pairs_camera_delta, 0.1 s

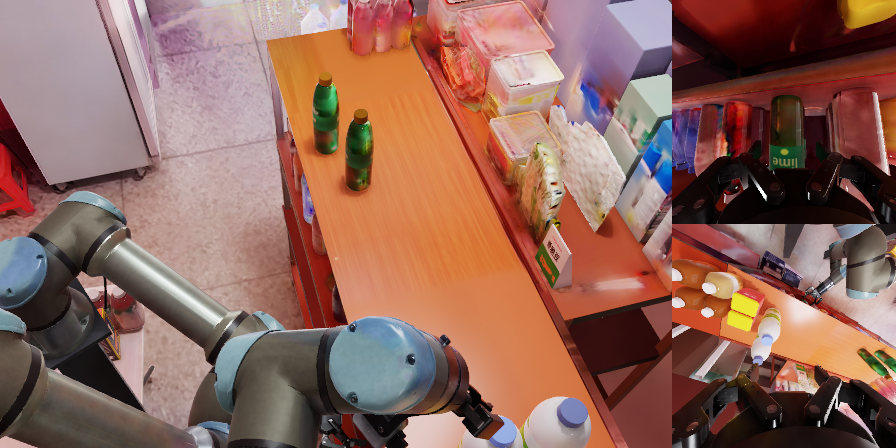R 148 192 771, 37 27 89, -62 -64 45, 88. L 72 460 1462, 97 20 13, 8 -80 60, 87. Camera 1539, 0 -59 -80

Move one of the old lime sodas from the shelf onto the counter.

L: position x=+34 y=-11 z=-21 rotation rx=+0.1 ry=+0.1 rz=-0.1
